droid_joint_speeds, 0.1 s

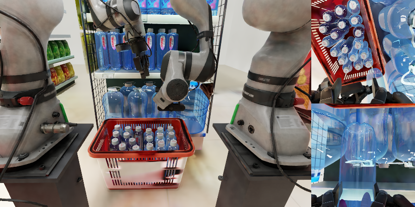R joints 23 36 29 -155 -128 91 -6, 384 -93 473, 95 -3 -31, 3 100 -1, 58. L joints -4 4 -32 -146 -22 151 -90, 361 29 552, -8 -21 -97, 96 -29 -2, 58. Camera -424 -3 735, 92 -2 -39, -2 -100 1

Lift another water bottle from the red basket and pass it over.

[-0.41, -1.15, 0.01, -0.36, 0.06, 0.87, -0.20, 0.80, -0.11, 0.82, 0.24, 0.03, 0.38, 0.70, 0.06, 0.44]
